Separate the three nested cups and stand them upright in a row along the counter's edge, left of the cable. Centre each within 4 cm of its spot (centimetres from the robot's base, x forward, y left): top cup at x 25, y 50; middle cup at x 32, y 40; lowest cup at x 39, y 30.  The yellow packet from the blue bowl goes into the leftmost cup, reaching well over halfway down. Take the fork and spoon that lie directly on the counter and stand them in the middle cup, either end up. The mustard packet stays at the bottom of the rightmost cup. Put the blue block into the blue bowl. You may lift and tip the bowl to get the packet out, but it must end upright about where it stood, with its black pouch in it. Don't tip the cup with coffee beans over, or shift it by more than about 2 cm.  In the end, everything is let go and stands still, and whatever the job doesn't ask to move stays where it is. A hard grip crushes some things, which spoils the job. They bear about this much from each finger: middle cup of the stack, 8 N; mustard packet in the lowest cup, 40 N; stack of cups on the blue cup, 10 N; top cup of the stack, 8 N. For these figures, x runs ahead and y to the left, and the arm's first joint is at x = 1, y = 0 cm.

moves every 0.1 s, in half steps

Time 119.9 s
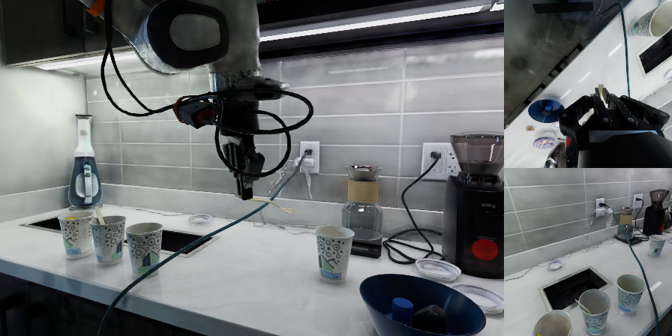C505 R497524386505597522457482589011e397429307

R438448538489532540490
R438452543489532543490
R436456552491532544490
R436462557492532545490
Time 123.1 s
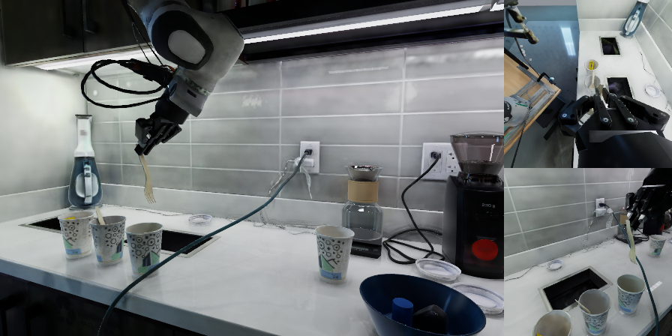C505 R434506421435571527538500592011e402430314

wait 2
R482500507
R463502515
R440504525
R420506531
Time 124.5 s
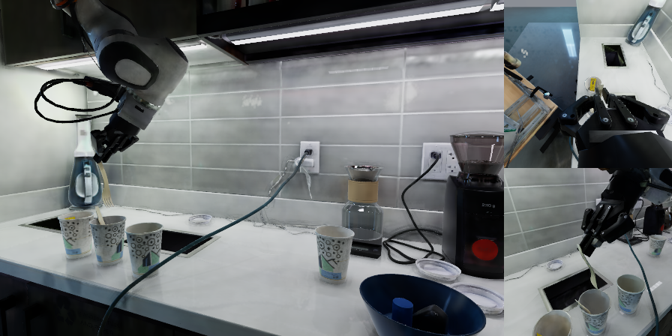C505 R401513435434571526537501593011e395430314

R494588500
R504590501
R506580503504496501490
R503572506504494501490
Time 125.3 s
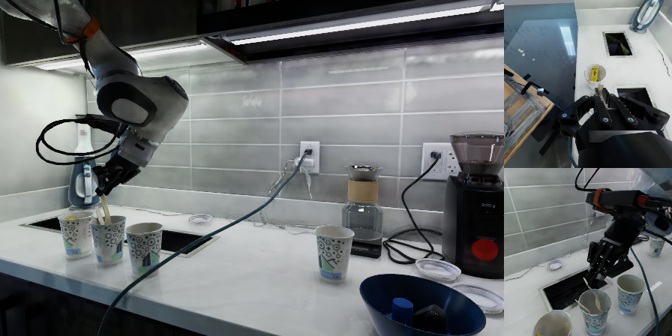C505 R403534433435571526539502592011e400431319

R496536507506494500490
R494532509506494500490
R494528509506494500490
R494526509504494501490
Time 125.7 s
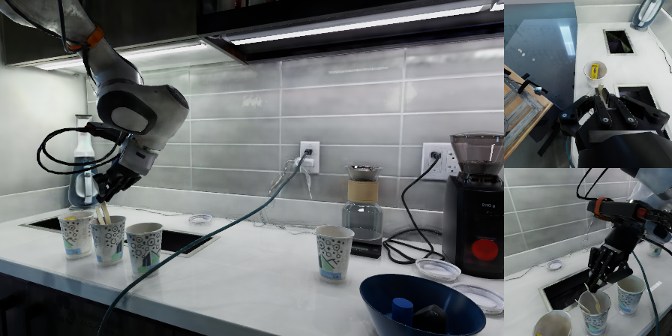C505 R403538433435571526539502592011e402431321

R494524509504494501490
R494522509504494501490
R494516509504494501490
R493512507504494501490
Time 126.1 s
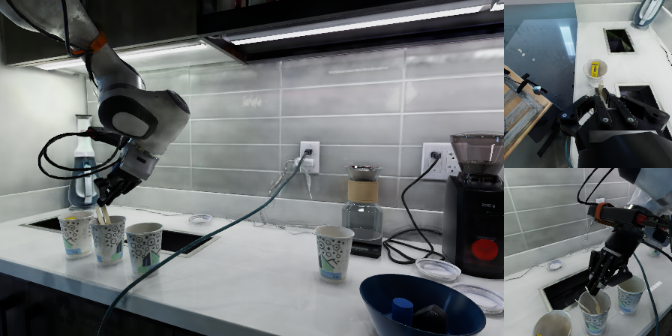C505 R403540433435571526539502592011e403431322

R493508507506494500518
R493506507506494500518
R493506507504494499517
R493506507503494500509
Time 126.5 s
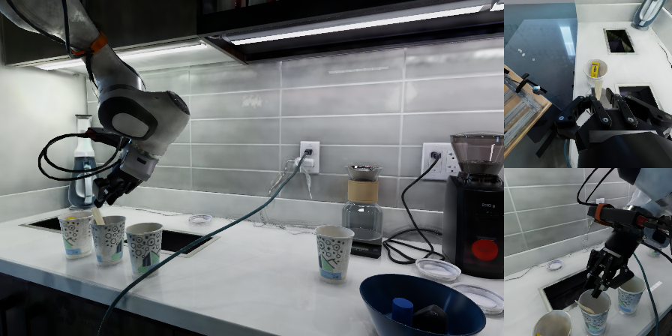C505 R403541433435571526538501592028e404432322

R494506506
R499504504
R503500506
R504498504
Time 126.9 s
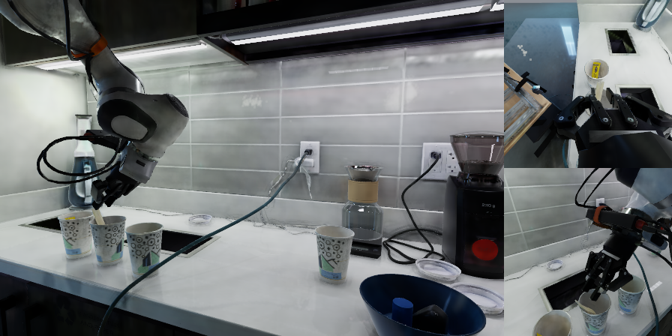C505 R402542433434571526537500593029e404432323

R506496506
R504496504
R501496501
hold
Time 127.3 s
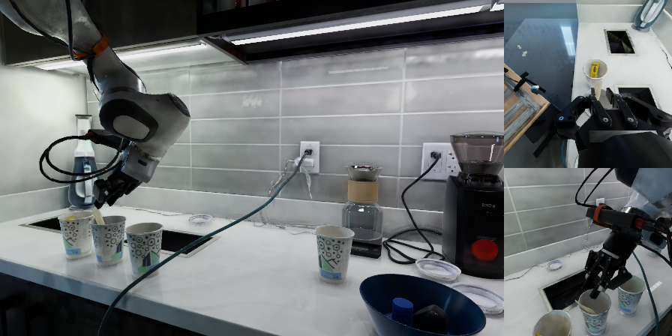C505 R402541434434571526537500593029e405432323

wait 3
R510478493
R522458488
R542432480500500500540
R558412470499500499540
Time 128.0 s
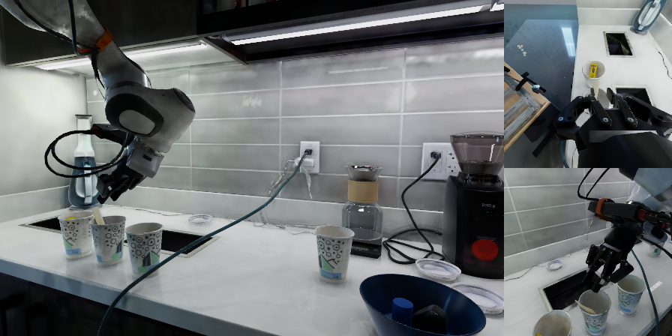C505 R406536434433570526536499593035e405432322

R580406455499502499540
R597406446496502499540
R602422443496502499537
R602438443494502500528
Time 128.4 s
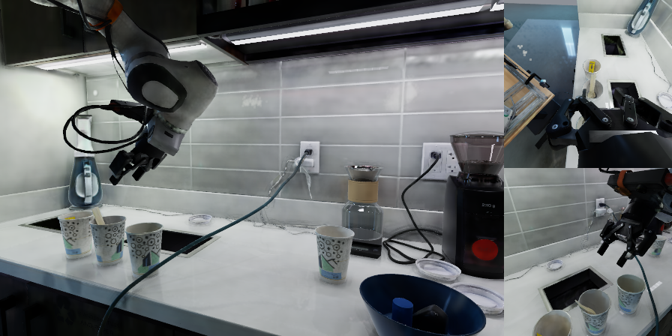C505 R421524428434570527536498593069e404431318

R587456451494502500520
R574466458494500500512
R543478473
R521486484
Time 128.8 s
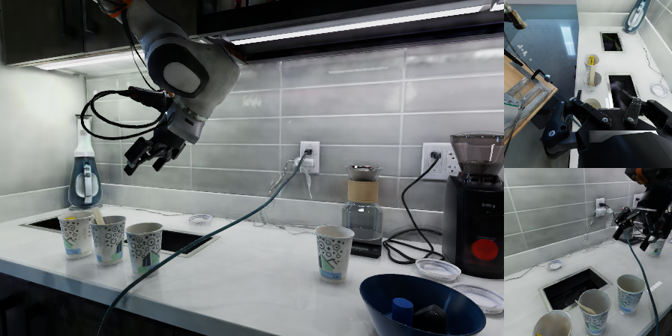C505 R432519423435571527538499593084e405431317

R504494493
R497498494
R497498494
R497498494
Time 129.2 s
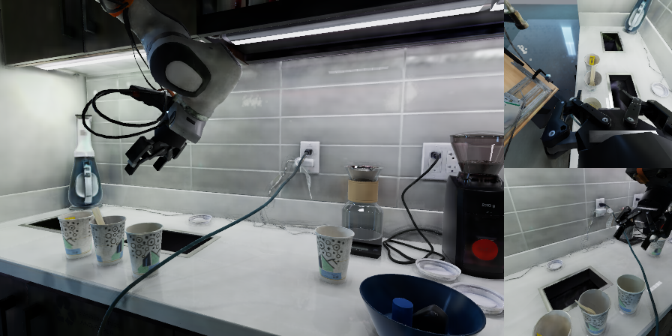C505 R433519422434571526537500593084e405431317

R499496496
hold
hold
hold
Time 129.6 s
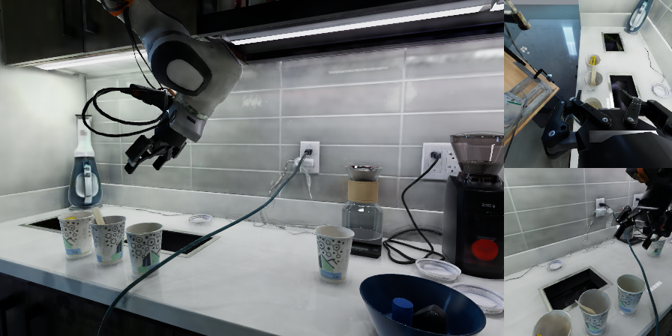C505 R432518422434571525536500593084e406431317

hold
hold
hold
hold
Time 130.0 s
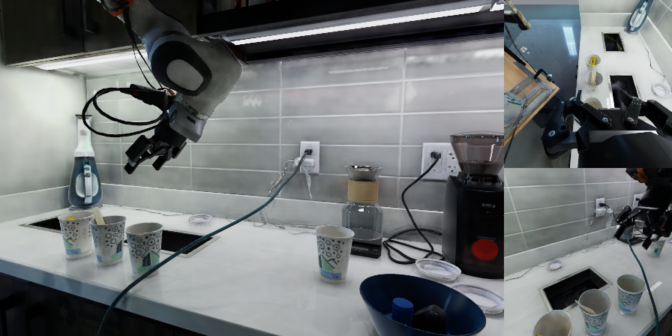C505 R432519422434571525536500593084e406431317

hold
hold
hold
hold
